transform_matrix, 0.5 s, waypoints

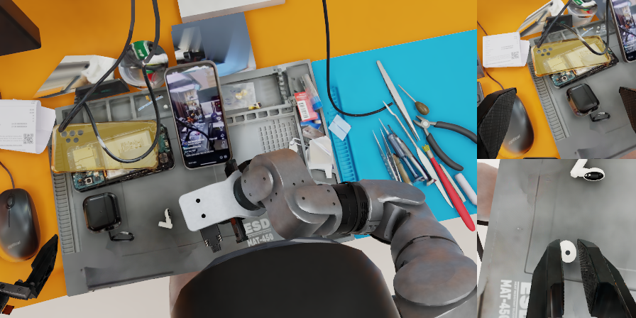R 145 47 38, -10 52 -85, 99 15 -2, 13. L 162 273 173, 74 -33 -59, -38 -92 4, 82. Camera 104 18 698, 17 -4 -98, -21 -98 0
right matrix: -0.120 0.988 -0.100 0.145 0.840 0.155 0.520 0.047 0.529 -0.022 -0.848 0.038; gripper: 0.013
left matrix: 0.558 -0.383 0.737 0.162 -0.198 -0.923 -0.329 0.273 0.806 0.038 -0.591 0.173; gripper: 0.082

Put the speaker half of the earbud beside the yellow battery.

right matrix: -0.131 0.987 -0.088 0.119 0.834 0.158 0.529 -0.080 0.537 -0.004 -0.844 0.043; gripper: 0.008
left matrix: 0.558 -0.383 0.737 0.162 -0.199 -0.923 -0.329 0.273 0.806 0.037 -0.591 0.173
